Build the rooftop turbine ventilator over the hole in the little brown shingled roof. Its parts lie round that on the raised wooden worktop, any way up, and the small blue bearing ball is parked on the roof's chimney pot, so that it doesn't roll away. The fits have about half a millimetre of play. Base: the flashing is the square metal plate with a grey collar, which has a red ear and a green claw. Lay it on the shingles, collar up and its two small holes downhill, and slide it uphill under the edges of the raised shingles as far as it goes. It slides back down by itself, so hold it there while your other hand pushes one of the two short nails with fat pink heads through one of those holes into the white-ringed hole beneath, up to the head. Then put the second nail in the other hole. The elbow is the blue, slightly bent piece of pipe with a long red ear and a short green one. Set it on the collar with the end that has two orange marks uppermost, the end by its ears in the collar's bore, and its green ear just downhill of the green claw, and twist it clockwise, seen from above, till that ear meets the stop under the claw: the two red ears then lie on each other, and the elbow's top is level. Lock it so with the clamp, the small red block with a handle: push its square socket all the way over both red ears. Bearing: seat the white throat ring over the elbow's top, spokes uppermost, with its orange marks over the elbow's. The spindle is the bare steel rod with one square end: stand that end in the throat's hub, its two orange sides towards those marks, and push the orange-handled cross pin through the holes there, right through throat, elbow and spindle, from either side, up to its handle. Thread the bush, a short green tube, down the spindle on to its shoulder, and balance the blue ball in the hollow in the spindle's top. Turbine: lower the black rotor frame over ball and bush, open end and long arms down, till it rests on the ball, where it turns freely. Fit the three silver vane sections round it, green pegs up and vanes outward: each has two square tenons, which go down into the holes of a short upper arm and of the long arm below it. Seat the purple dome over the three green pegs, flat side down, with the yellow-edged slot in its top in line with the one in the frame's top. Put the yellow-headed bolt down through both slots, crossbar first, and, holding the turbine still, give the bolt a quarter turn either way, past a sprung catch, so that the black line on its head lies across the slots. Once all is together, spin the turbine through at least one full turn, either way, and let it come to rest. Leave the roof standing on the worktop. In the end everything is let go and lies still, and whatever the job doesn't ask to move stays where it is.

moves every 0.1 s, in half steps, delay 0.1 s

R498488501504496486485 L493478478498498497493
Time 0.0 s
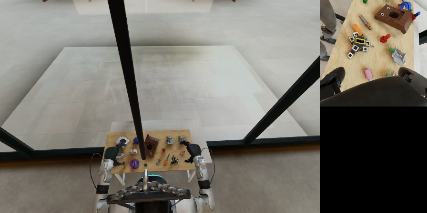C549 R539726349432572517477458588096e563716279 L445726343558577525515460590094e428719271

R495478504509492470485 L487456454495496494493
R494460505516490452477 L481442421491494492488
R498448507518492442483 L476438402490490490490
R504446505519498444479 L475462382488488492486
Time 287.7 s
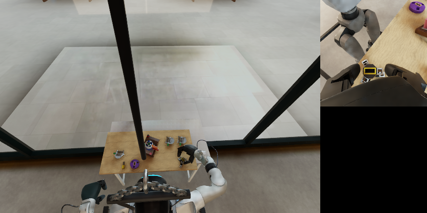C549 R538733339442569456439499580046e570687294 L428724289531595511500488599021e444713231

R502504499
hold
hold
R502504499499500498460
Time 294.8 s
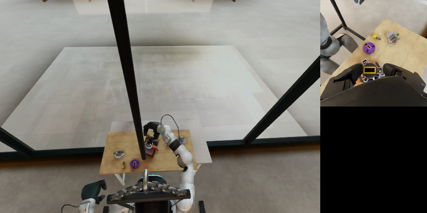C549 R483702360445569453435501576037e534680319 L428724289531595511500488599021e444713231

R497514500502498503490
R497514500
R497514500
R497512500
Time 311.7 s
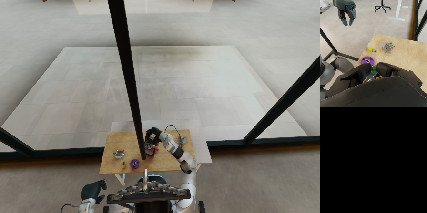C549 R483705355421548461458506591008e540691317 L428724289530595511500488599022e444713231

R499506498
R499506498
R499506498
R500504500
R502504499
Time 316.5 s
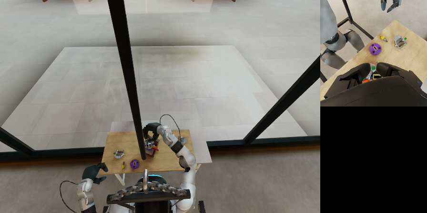C549 R483697354458580456425497566010e537681319 L424725319557581512506481598022e428717257

R476496511563496470500 L503526623478510482500
R473506521565500476500 L505532606469508494500
R467510526568502479500 L503530597468506502500
R463518527570502483500 L498528581469506512500
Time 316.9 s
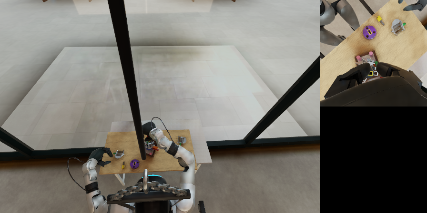C549 R478698357474596489422486560010e534679319 L425729340564577498510493599022e425713279

R463524527573502486500 L495528568468504518500
R461534521572500491491 L489526547469502522500
R457542514571496493491 L486520534473500524500
R462548504563494493500 L486522518478500520500
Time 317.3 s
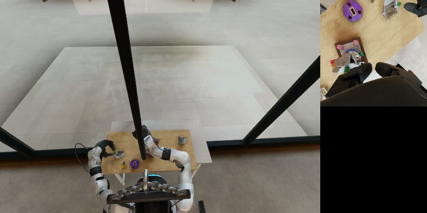C549 R470704360480594528419468549000e528683319 L424733350556581483511513599022e427705294

R464548493558490492500 L490516513484500518500
R485548494542494495500 L493506508493502511500
R495546494532494495500 L496494508501502507500
R504528502519498498500e502536493 L500486510504502505500
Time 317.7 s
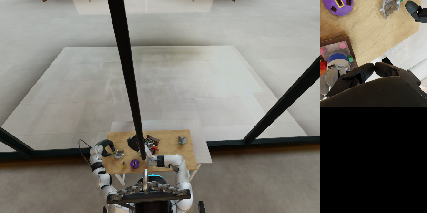C549 R465713358481584551415461534000e524690319 L422737350551583476509522597022e429702299

R502512503510500500500e502522496 L503482513505502503500
R502500503 L502482512
L502484512
L502488509
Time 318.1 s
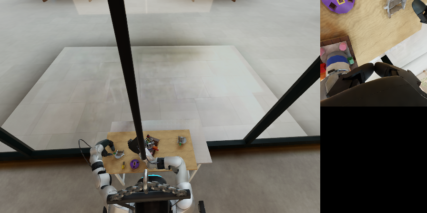C549 R465715358482582554414460532000e524693318 L422736350550583477510521597022e429702299

L502492506
L500494503
L500496503
hold
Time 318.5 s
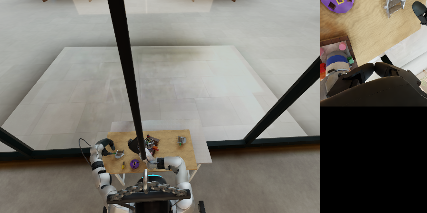C549 R465715358481582554414459532000e524694318 L422735351550584477510520597022e429701299

hold
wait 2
R504500499
R512500498
R518500496
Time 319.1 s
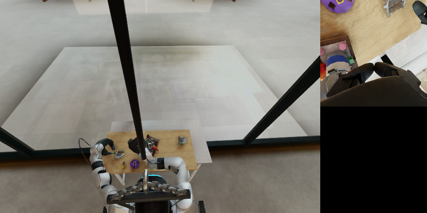C549 R466715358482582554415459533000e525694318 L422735351550584478510520597022e429701299

R516500495
R514500492
R514500492
R515502490
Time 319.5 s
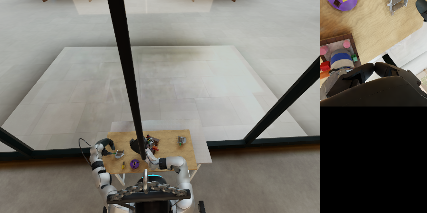C549 R469714357481582554415459533000e528693318 L422735351550584478510520597022e429701299

R514502492
R515502490
R514502489
R514502489
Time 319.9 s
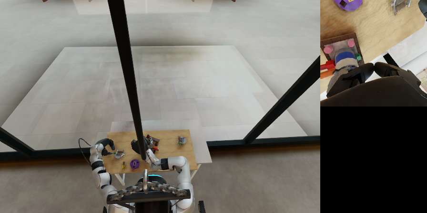C549 R471714356481582554415459533000e530693318 L422735351550584478510520597022e429701299

R514502489
R514502489
R514502489
R513502487
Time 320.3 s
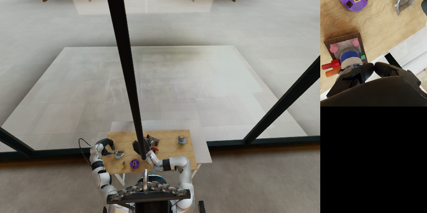C549 R473714355481582554415459533000e532693318 L422735351550584478510520597022e429701299

R513502487
R515502490
R515502490
R517502492
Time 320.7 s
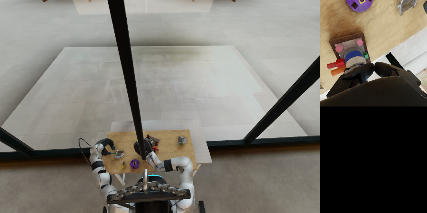C549 R475714353482582555415459533000e534693318 L422735351550584478510520597022e429701299

R517502492
R517502492
R517502492
R517502492
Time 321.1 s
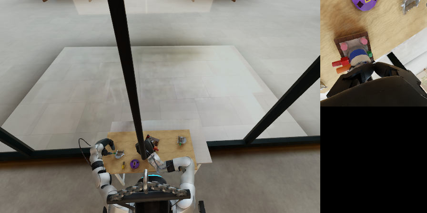C549 R478714352482582555415459533000e537693318 L422735351550584478510520597022e429701299

R515504493
R514502492
R515502493
R517502492
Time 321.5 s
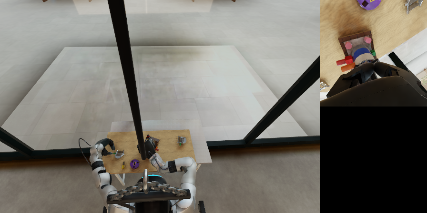C549 R481714351482582555415459533000e539692317 L422735351550584478510520597022e429701299

R517502492
R517502492
R515502493
R516502495
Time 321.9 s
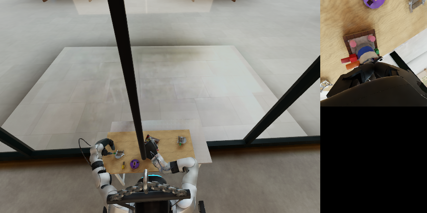C549 R484714351482582554415459533000e542692317 L422735351550584478510520597022e429701299

R516502495
R516502495
R513502494
R516502498
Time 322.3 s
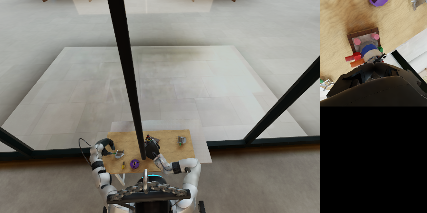C549 R487714350482582555415459534000e545692316 L422735351550584478510520597022e429701299

R513502497
R514502499
R514502499
R516502500
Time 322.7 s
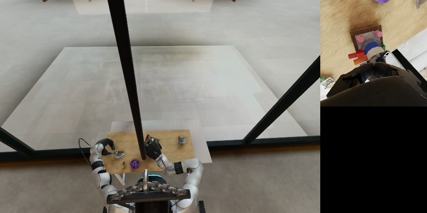C549 R489714351482581555415459533000e548691315 L422735351550584478510520597022e429701299

R513502500
R513502500
R514504502
R515504503
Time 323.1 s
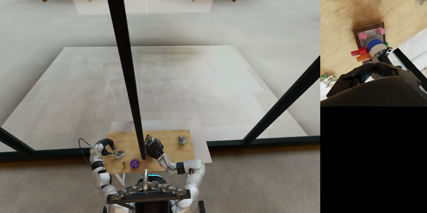C549 R492714352482581555415459533000e550691313 L422735351550584478510520597022e429701299

R514504502
R515502503
R514502504
R514502504
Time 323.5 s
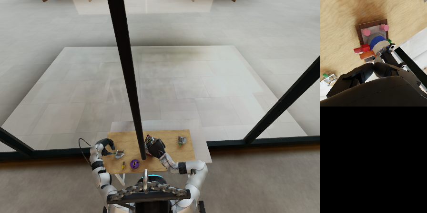C549 R495714353482581555415459533000e553691312 L422735351550584478510520597022e429701299

R514504504
R517504502
R516504498
R518502496
